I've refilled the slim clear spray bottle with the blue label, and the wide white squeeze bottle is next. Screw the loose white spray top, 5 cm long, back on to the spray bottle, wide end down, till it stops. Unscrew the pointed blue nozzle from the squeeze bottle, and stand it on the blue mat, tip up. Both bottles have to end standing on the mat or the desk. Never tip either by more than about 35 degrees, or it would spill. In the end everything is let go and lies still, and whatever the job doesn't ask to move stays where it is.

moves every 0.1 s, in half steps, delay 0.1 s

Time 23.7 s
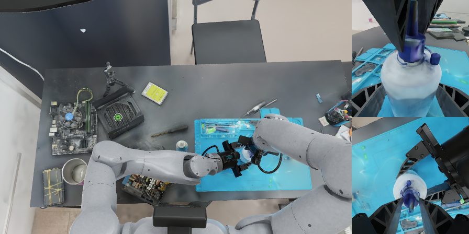C572 R569765304499600500404499526021e587636265 L572783306588538530533500405059e443729289

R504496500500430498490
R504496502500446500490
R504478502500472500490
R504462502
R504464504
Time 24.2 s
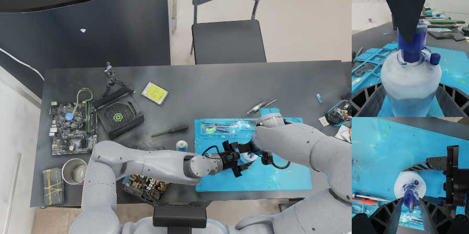C572 R569762304499600499403499478021e589636263 L572783306588537530532500405059e443729289

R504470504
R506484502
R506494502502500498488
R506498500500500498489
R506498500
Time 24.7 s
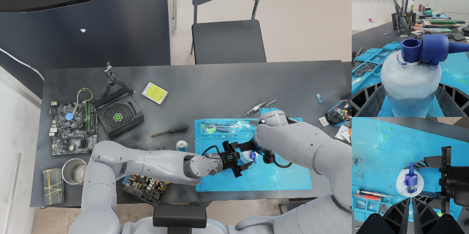C572 R569758304499600500403499478001e589633259 L572783306588537530532500405059e443729289

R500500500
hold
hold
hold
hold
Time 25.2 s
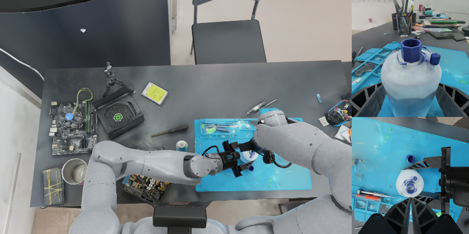C572 R569758304500600500403500478000e588633259 L572783306588537530533500405059e443729289

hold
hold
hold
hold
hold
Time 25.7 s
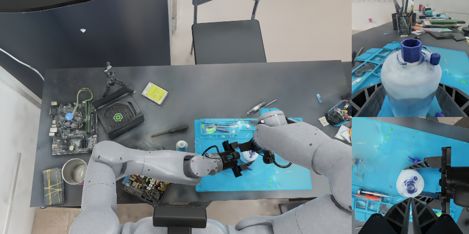C572 R569758304500600500403500478000e589633259 L572783306588537530533500405059e442729289

hold
R502490500500486502515 L496494506500496500490
R502480500500472502515 L492488510500492500490
R522490509504466504514 L487488516500486500490
R541504516506460506505 L485490521498482498490
R558524510510458512507e553534466 L483498519498480498490
R564534508513456516505e547532466 L481502519500480498490
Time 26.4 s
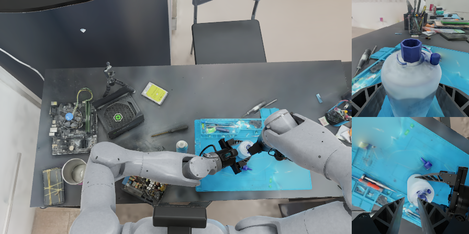C572 R575757306498600503415500447019e596637253 L569782311583538541544501410059e441729288

R564544494517458525507 L492504508498490498490
R558550488521460531505 L498504502
R525554471523464537507 L502500500500500498525
R493556462525464541506 L502500498500500500524
R474558453523466541507e539560481 L492492490498500504516
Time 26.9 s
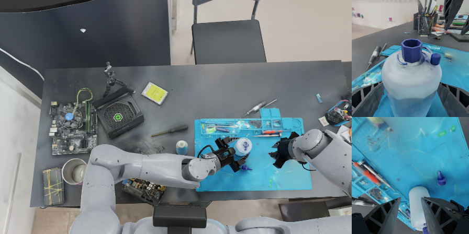C572 R586769304469594516446496416030e608648244 L566783314580538547551500414073e440731287

R468558449521468539505e536570489 L483484483496500508500
R468556447515472535506 L467466477492500512500
R468552453511476532500 L457456474489500516500
R475540467509484522500 L463440475489502518500
R481530477505490516500 L467434479489502520500
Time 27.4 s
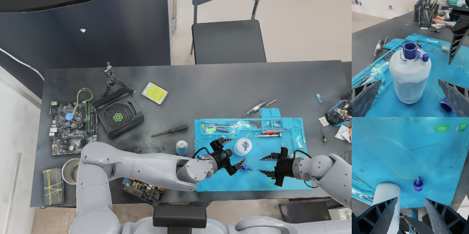C572 R578781293437576517474499403038e617665240 L558777309574551544551500414082e435727288

R488514490502494508500 L480442487494502512500
R496506498 L490458492496502506500e494494502
L496480496e498502498
L502492498
L500500496
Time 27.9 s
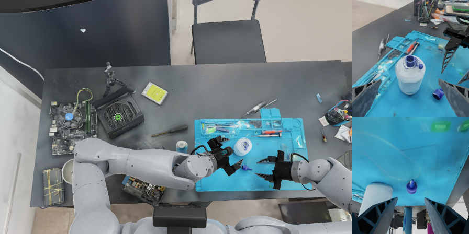C572 R576783291432572515478500403038e619671238 L554767306569559541551500414082e432724290

L500500496
L500500496
L500500496
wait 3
R492508502502502500500
R484516503
R470524505500504502500
R464530509
R462530507
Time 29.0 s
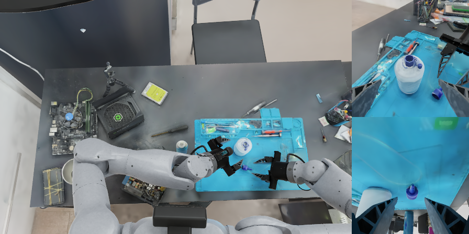C572 R573788291434573517476500403038e619676236 L554767306570559541551500414082e432724290

R466526507
R474518505
R482512505
R492504504500502502492
R496498506502502502492
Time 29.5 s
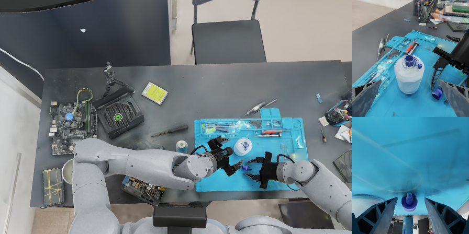C572 R567793292433572517476500403037e620687231 L554767306570559541551500414082e432724290

R500498504502500500484
R500498502502500500484
R500498502500500500484
R500498500500500500487
R500498502500500500492
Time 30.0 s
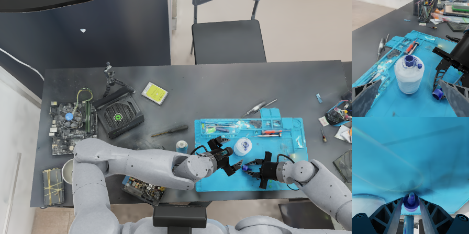C572 R567793293433572517475500403021e620687231 L554767306570559541551500414082e432724290

R498500500500500500492
R500500500500500500492
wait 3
R500484500
R500468500
R518464501495504480490
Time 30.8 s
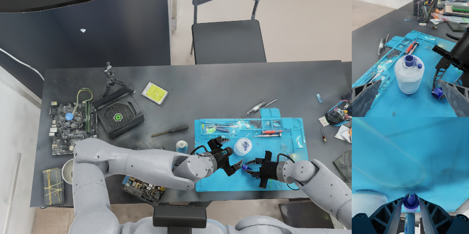C572 R566791293432571518474500403021e620683233 L554767306570559541551500414082e432724290

R536466501487512460490
R550480506480516441490
R560496510476518431490e468424557
R554496512472520433490e470456567
R554502502466520435490
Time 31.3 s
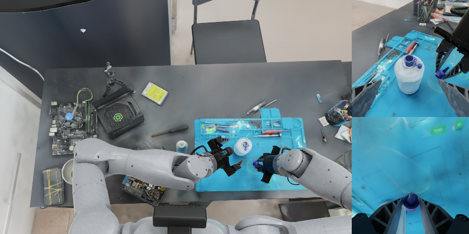C572 R579786296474596513457500410021e614663246 L554767306570559541551500414082e432724290

R552502500464522439490
R554504498460524439490
R556506502456522440490e404502653
R556510504454520442490e372514661
R564510510452516440490
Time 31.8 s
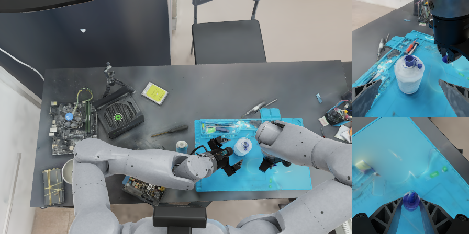C572 R594786295528593475435499424021e600663273 L554767306570559541551500414082e432724290

R560514506448516444490
R550518504465508461490e347570592
R534520503485498477490e412554543
R522522487494498492490
R519524483
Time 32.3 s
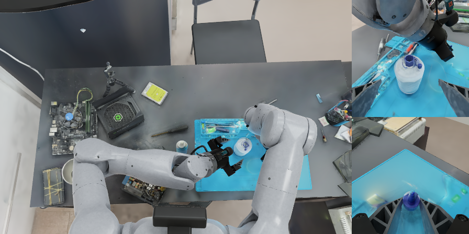C572 R606790294550568446426500432021e568674298 L554767306570559541551500414082e432724290

R513518484e474516509
R509514486e462512511
R506502498
hold
hold
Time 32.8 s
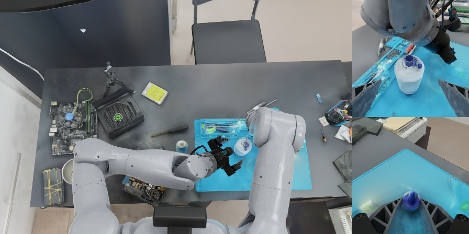C572 R609793292551567446427501432021e564677299 L554767306570559541551500414082e432724290

hold
R498502498498500500526
R500502498498500500526
R502502500500498500517
hold
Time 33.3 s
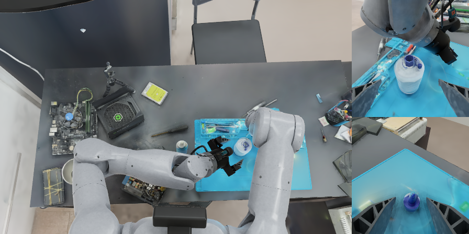C572 R609793292551567446427500432045e564678299 L554767306570559541551500414082e432724290

hold
hold
hold
R492488512
R483478519
R471460535e444476506
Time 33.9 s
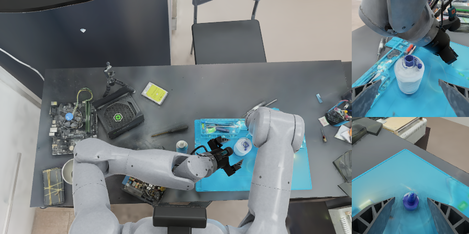C572 R608792293550567446427500432046e562676299 L554767306570559541551500414082e432724290

R462450543e426472505
R466444551
R464448549
R475462535e444488498
R485476525e444498498
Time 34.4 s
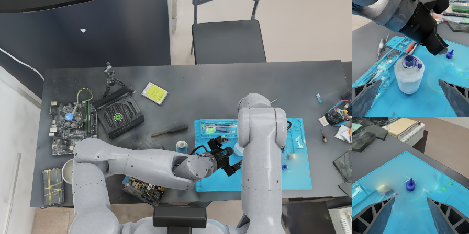C572 R598780302549568445426499433046e550670300 L554767306570559541551500414082e432724290

R498486512
R500496504
hold
hold
hold
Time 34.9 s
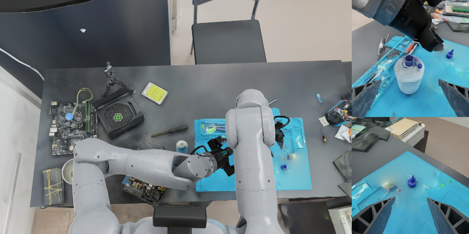C572 R597778304551567446427500432046e544670300 L554767306570559541551500414082e432724290

hold
hold
hold
hold
hold
